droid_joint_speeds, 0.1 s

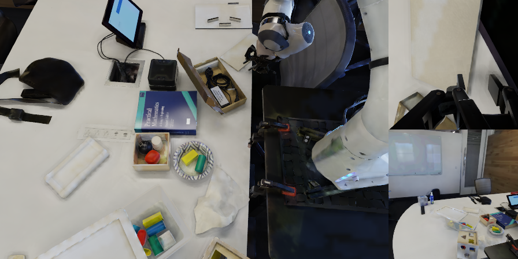R joints -52 53 -14 -116 132 152 117, 216 -502 33, 41 -34 -85, -69 50 -53, 35. Camera 407 298 914, 3 -45 -89, -100 -7 0

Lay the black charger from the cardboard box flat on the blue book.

[-0.01, 0.00, 0.00, 0.00, -0.03, -0.01, 0.02, 0.61]
